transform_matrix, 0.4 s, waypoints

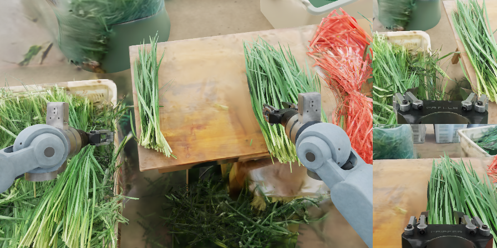R 653 -107 110, 70 24 -67, 32 -95 0, 49. L 489 349 59, 54 0 -84, 14 -99 9, 84. Camera 125 20 913, 46 10 -88, 21 -98 0
right matrix: 0.638 0.323 0.699 0.653 0.216 -0.947 0.240 -0.107 0.739 -0.003 -0.674 0.110; gripper: 0.049
left matrix: 0.830 0.139 0.540 0.489 0.165 -0.986 0.000 0.349 0.533 0.089 -0.842 0.059; gripper: 0.084

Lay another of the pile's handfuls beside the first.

right matrix: 0.643 0.316 0.698 0.673 0.213 -0.949 0.233 -0.103 0.736 -0.001 -0.677 0.094; gripper: 0.048
left matrix: 0.796 0.038 0.604 0.387 0.044 -0.999 0.006 0.397 0.603 0.022 -0.797 0.021; gripper: 0.104
